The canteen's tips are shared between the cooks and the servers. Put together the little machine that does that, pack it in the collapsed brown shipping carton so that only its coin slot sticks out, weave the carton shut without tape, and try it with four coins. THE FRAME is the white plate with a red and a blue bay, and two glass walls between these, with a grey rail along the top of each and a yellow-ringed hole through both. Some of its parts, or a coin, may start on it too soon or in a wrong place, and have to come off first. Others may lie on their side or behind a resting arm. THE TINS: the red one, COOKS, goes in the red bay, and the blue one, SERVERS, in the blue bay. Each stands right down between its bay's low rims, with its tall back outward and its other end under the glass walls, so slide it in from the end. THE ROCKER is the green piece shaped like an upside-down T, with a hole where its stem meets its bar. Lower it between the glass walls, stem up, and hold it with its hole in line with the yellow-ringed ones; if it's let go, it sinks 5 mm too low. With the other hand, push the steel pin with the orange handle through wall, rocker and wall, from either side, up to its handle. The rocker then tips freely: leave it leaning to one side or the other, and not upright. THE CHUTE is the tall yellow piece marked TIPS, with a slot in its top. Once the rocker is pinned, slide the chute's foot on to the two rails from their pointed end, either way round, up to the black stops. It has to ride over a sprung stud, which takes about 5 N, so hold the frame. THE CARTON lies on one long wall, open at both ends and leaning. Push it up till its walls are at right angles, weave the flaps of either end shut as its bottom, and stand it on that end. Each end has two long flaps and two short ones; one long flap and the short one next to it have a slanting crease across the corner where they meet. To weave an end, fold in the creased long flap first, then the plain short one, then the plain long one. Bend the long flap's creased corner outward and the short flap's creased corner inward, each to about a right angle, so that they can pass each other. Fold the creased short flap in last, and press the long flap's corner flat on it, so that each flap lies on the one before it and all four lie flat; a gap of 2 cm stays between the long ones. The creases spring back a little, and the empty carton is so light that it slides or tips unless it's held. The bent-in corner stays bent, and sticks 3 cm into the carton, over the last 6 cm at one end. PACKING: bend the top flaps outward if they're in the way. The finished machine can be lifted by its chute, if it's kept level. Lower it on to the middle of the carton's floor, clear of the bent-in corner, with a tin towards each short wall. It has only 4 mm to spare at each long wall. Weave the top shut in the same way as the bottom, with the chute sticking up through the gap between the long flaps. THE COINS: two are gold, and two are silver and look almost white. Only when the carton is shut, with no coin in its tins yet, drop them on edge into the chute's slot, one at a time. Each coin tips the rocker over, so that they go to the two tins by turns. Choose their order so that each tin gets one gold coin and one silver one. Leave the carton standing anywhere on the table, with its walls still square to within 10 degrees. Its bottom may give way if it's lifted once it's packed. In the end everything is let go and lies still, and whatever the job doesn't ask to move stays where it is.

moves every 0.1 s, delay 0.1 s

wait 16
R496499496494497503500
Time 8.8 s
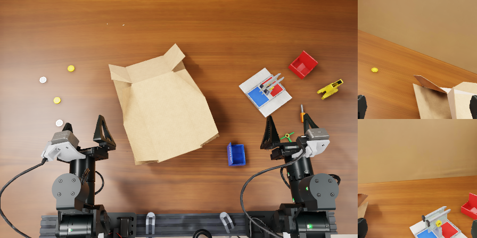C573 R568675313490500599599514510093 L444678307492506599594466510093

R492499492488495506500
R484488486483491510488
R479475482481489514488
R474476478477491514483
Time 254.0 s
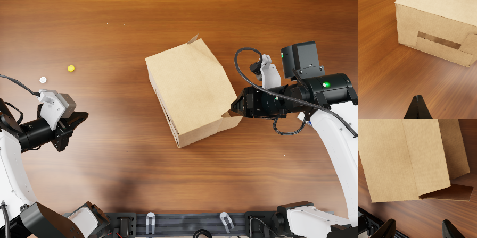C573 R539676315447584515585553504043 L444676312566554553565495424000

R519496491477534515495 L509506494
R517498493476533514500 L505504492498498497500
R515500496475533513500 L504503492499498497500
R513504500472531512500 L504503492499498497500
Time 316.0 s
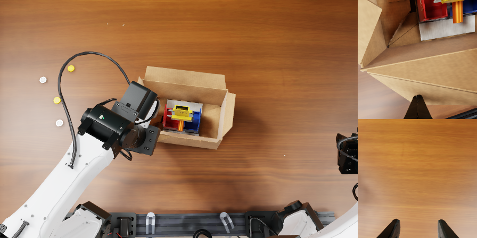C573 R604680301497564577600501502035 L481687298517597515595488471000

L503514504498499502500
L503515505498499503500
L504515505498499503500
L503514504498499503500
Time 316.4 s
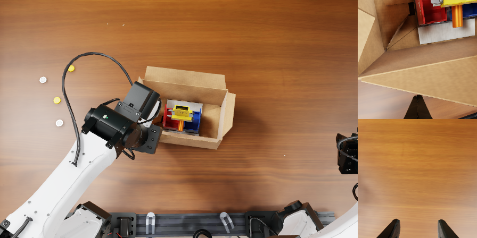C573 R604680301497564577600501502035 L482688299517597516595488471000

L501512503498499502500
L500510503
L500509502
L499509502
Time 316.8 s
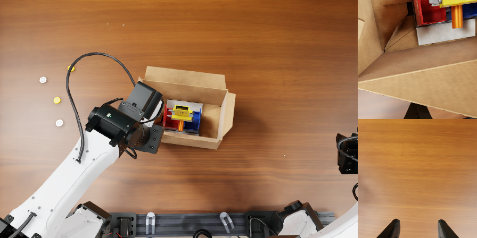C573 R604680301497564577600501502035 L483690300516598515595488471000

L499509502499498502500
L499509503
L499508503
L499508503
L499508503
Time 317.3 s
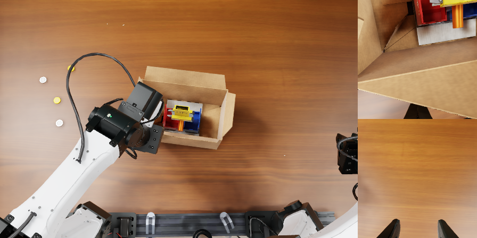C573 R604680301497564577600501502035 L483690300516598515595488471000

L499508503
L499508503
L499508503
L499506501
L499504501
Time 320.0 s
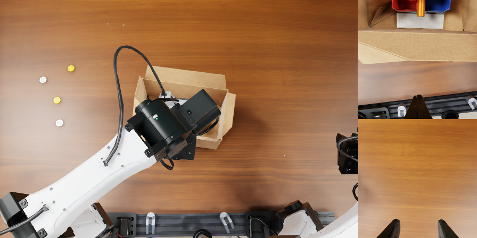C573 R604680301497564577600501502035 L501672290503599514600498492000

L522513495506468502500
L514513502506475500500
L507512513505484498500
L501514518503491499500
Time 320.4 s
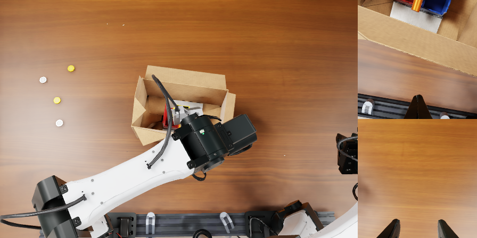C573 R604680301497564577600501502035 L511678288495598519598501520000

L496511513500496501500
L493506508499498503500
L494502503
L495501502
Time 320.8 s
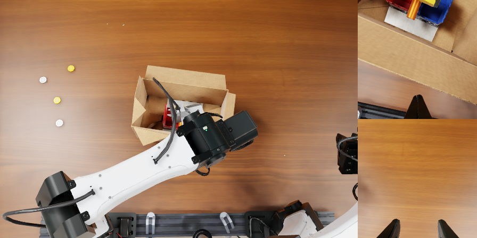C573 R604680301497564577600501502035 L512681291495598521597499525000

L495500502
L495500502
L495500502
L495500502
L495500502
L496500501
L497500500
hold
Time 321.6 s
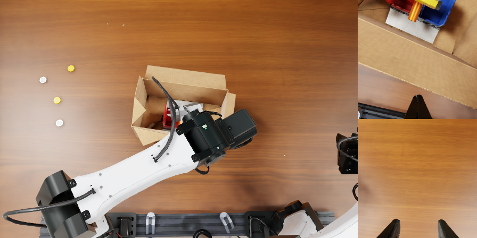C573 R604680301497564577600501503035 L511681292495598521597500525000

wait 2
L501496513501500499500
L504492526502500497500
L506491533501500498500
L507490534
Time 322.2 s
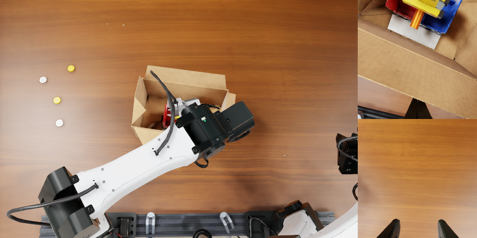C573 R604680301497564577600501503035 L510681297494598520596501527000

L507498532
L506505530500502499500
L507510526
L508511522501502498500
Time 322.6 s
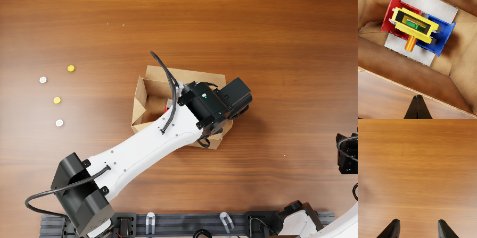C573 R604680301497564577600501503035 L511683306492598519596503527000

L507510517501502498500
L507506512501501497500
L506507509
L505508506
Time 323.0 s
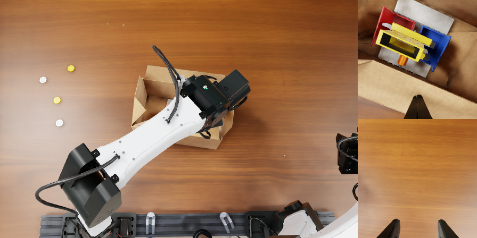C573 R604680301497564577600501503035 L511686311492598520597502526000

L503510503
L502513502
L502513501
L502514501
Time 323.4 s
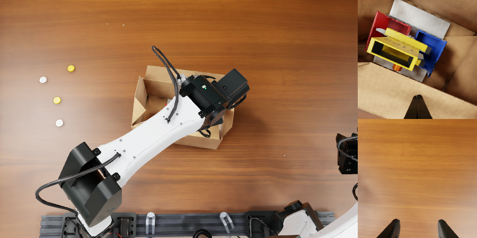C573 R604680301497564577600501503035 L512688313494597522597500526000

L502513501
L502511500
L502508500
L502506500
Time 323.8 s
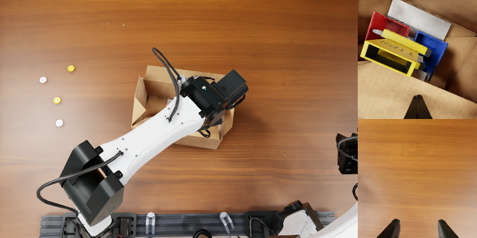C573 R604680301497564577600501503035 L512690313494597522597500526000

L502506500
L502506499
L502506499
L502506500
L502506500
L502506499
L502506500
L502506500
L502506500
L502506499
L502506499
L502505499
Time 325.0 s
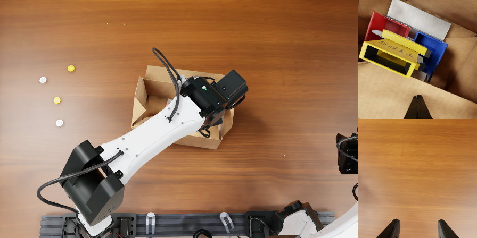C573 R604680301497564577600501503035 L512690313494597522597500526000

L502505499
L502505499
L502504499
L502504499
L502504499
L502504499
L502504499
L502504499
L501503499
L501503499
L501503499
L501503499
L501503499
L501503499
L501503499
L501503499
L501503499
L500503499
L504480501501500498500
L507457502503500496500
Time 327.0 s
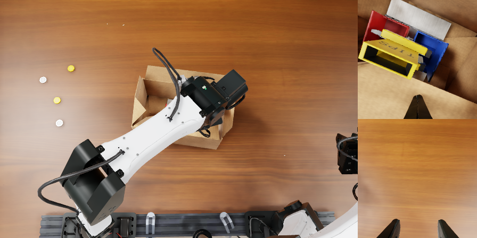C573 R604680301497564577600501503035 L512691313494598521597500526000

L512445501509501488500
L515441500516502480500
L517438496520502473500
L518435492522503470500
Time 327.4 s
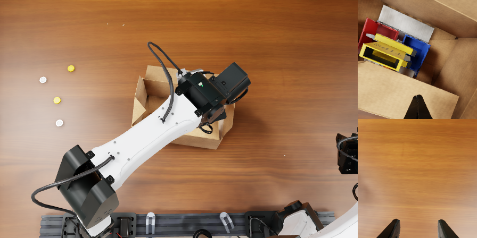C573 R604680301497564577600501503035 L515683315501597525596492525000

L523439490521504469500
L525446488518504471500
L533461490510504478500
L541471492505505483500
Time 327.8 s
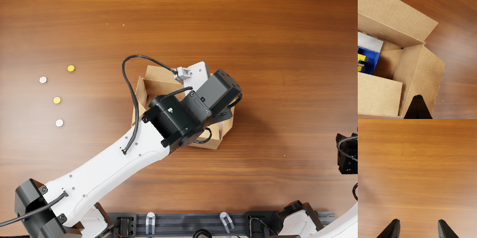C573 R604680301497564577600501503035 L524666316536580548587452514000

L541490492497505493500
L539503492491504502500
L534513492486504509500
L532516492484503512500
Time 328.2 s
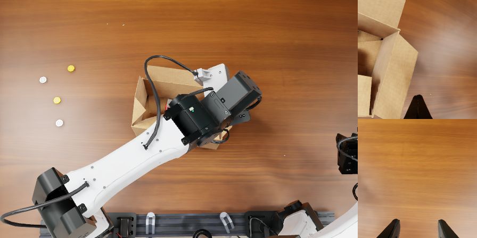C573 R604680301497564577600501503035 L535670314538583541587453513000

L527512496489502508500
L524508499494501502500
L508501500
L496495500501500496500
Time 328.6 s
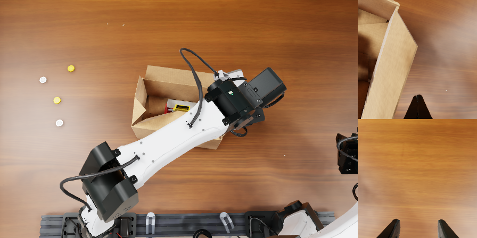C573 R604680301497564577600501503035 L542681314527593527593468517000

L494491499502500496500
L493486497502500497500
L496476499504500496500
L497473500504500496500
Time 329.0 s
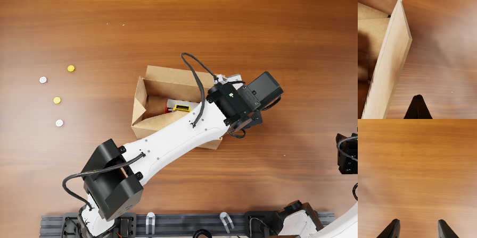C573 R604680301497564577600501503035 L542686314526593524594469517000

L497473500504500496500
L498473500504500495500
L498473500504500495500
L497473499504500496500
L497474500504500496500
L498473500504500496500
L498473500504500496500
L498473500504500496500
L498473500504500496500
L500500500500500500500
L500500500
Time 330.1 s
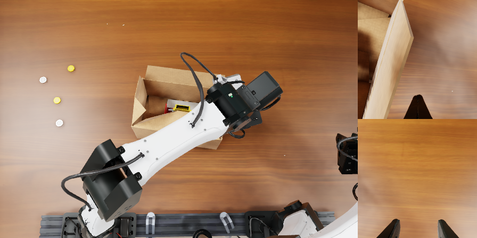C573 R604680301497564577600501503035 L541686313526593524594469517000

L500502500
hold
hold
L500501500
L500500500
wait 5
L500488501502500498500
L500477501504500496500
L500468501504500496500
L500459502504500495500
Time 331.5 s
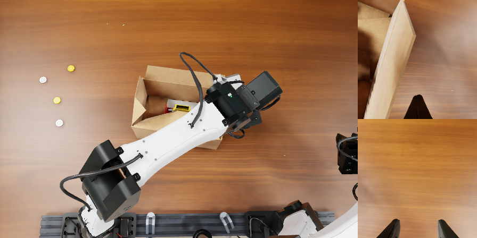C573 R604680301497564577600501503035 L541685313526594524594470517000

L503463503505500495500
L503472503505500495500
L501486502503500497500
L501492501503500497500
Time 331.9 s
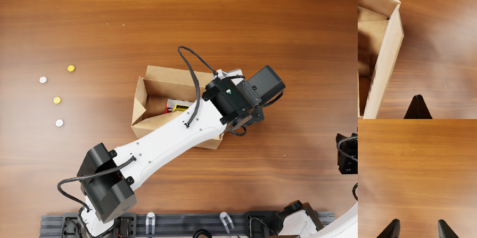C573 R604680301497564577600501503035 L541679313528593525593468517000

L501495501503500497500
L500499500502500498500
L498502499
L498502499
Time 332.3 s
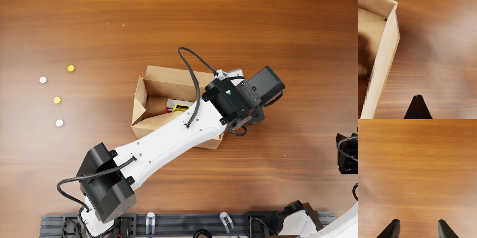C573 R604680301497564577600501503035 L542680314529592526593466516000

L498499499
L498497499
L498494499
L498494499
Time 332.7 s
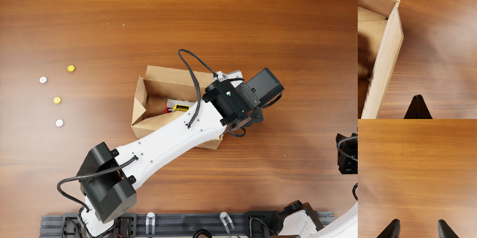C573 R604680301497564577600501503035 L541682314528592526593467516000

L498494499
L499493500502500498500
L499493500502500498500
L499493500502500498500
L499493499
L498493499
L498493499
L498493499
L499493500
L499493499
L499493500
L499493500
L499493499
L499493500
L499493500
L499493500
L499493499
L499493500
L498494499
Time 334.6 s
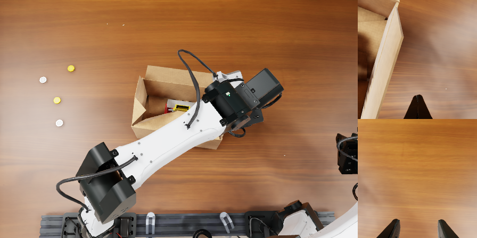C573 R604680301497564577600501503035 L542681314529592526593466516000

L499495499
L499496499
L499495500
L488496500
L478497500
L470496502
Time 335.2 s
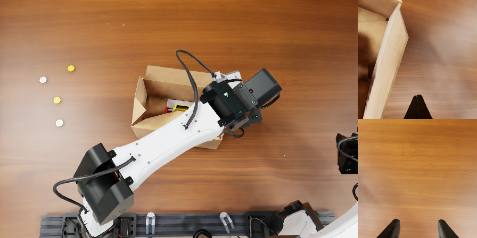C573 R604680301497564577600501503035 L541681314529592526593466516000

L470494503
L471500503
L472506503
L481506501
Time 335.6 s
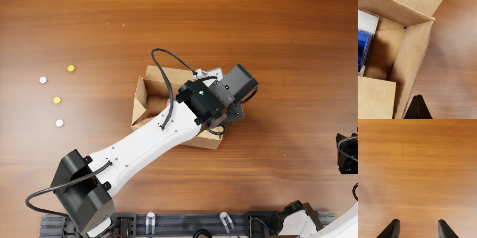C573 R604680301497564577600501503035 L530681315530591528592465517000

L485510500
L488511499
L487514499
L490510499
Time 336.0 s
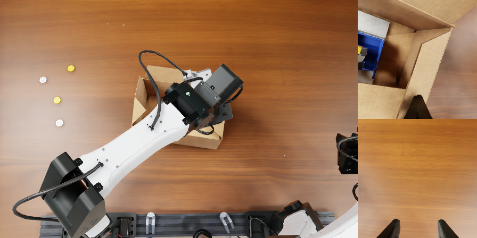C573 R604680301497564577600501503035 L525683316530591528592464517000

L493509498
L494509498
L494510498
L495511498
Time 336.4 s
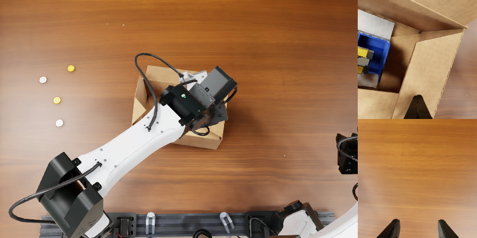C573 R604680301497564577600501503035 L523686316531591528592464516000

L495511498
L495512498
L495511498
L495509498
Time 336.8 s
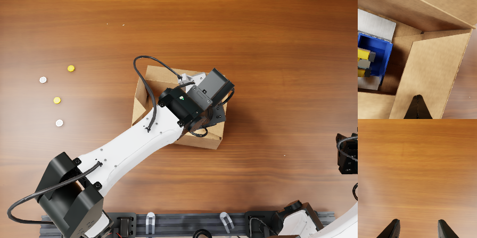C573 R604680301497564577600501503035 L522689316531591528592464516000

L496507498
L496506498
L496505498
L496505498
L496505498
L496505498
L496505498
L496505498
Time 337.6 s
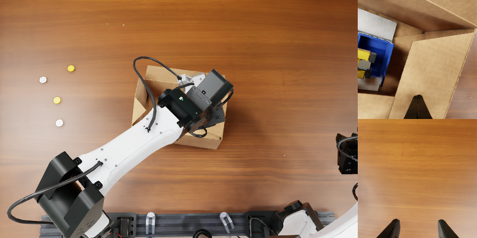C573 R604680301497564577600501503035 L522690316531591528592464516000

L497504498
L497504499
L498504499
L498504499
L498504499
L498504499
L498504499
L498504499
L498503499
L498503499
L499503499
L499502499
L499502499
L499502499
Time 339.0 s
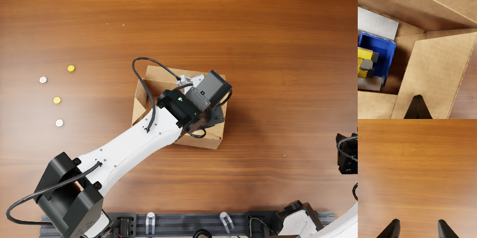C573 R604680301497564577600501503035 L522690316531591528592464516000

L499502499
L499502500
L499502499
L499502499
L499502500
L499502500
L500481501501500500500
L501459502503499498500
L499453508506496492500
L500450517511493485500
L499443526515489476500
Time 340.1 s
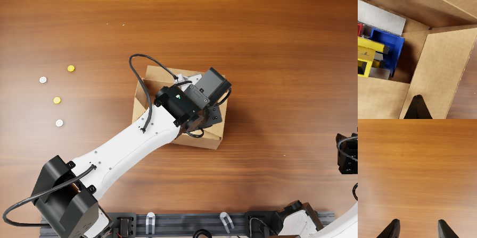C573 R604680301497564577600501503035 L519685315530591527592465517000

L498441530516486471500
L497439537511483469500
L497438543505481469500
L497459546492480476500
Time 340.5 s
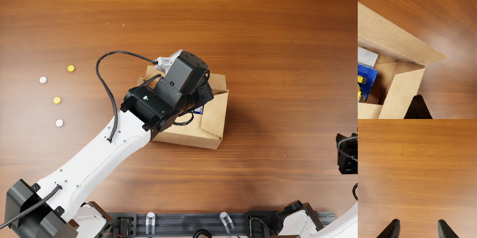C573 R604680301497564577600501503035 L516669328546574549575438523000

L499473547483480481500
L502499541472482490500
L503517534466484496500
L507518530468487498500
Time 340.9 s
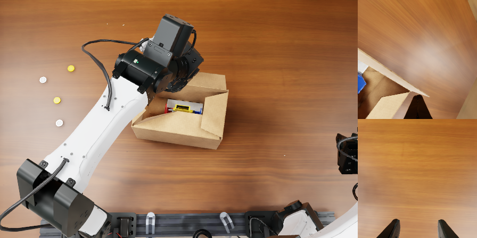C573 R604680301497564577600501503035 L511667341541581542561441553000

L508514529473488498500
L512511524482491496500
L515511520490493495500
L514510504496495495500
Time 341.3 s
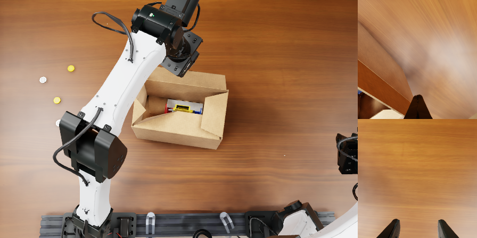C573 R604680301497564577600501503035 L510676348533593519556465575000

L511509492499497495500
L508505490499498496500
L507492491500499496500
L509482497503499495500
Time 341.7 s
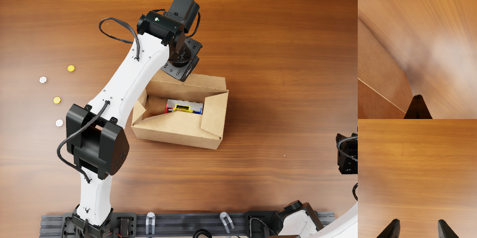C573 R604680301497564577600501503035 L510684348532594515553469579000

L509482498503500495500
L509483499503500495500
L509483499503500495500
L509483499503500496500
L509483499503500496500
L509483499503500496500
L509483500503499496500
L509483500503499496500
L508484500503500496500
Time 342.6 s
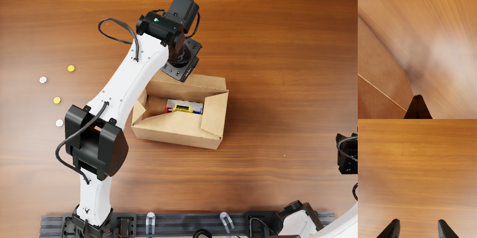C573 R604680301497564577600501503035 L510684347533593515553469579000

L508484500503500496500
L509484500503500496500
L508484500503500496500
L508484500503500496500
L508484500503501496500
L508484500503501496500
L508484500504501496500
L508484500503500496500
L508485500503500496500
L508486500503500496500
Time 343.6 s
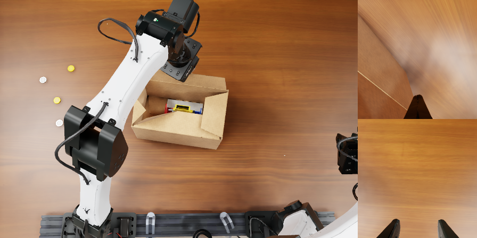C573 R604680301497564577600501503035 L510683347533593515552469579000

L508486500503500497500
L508487500503500497500
L508486500503501497500
L508487500503501497500
L508486500503500497500
L508487500503500497500
L508487500503500497500
L508487500503501497500
L508487500503501497500
L510482500503500497500
L513477500503500497500
L513477501503500496500
L513481504504500496500
L508491502503500497500
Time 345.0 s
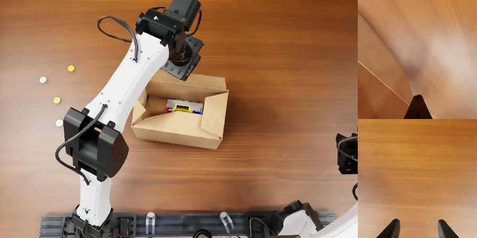C573 R604680301497564577600501503035 L511680347534593516552468579000

L506495502502500497500
L505498501502501498500
L503499500
L504497500
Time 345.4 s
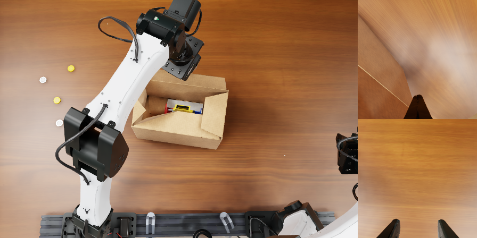C573 R604680301497564577600501503035 L511681347534593516552467579000

L505494500502500497500
L505493500502501497500
L505492500502501497500
L506490500503501497500
